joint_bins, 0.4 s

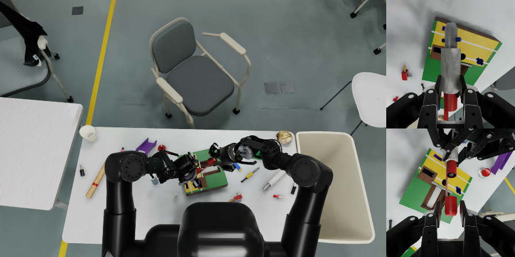R joints 108 -19 -35 81 44 9 -32, 371 -35 268, 5 44 -90, 65 67 36, 32. L joints -117 4 36 -95 42 -29 15, 323 50 209, 17 -16 -97, 82 58 5, 28. Camera 28 29 1372, 41 3 -91, 6 -100 0

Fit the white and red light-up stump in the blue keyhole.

127 137 120 123 133 131 136 78 128 128 128 128 128 128 128 0
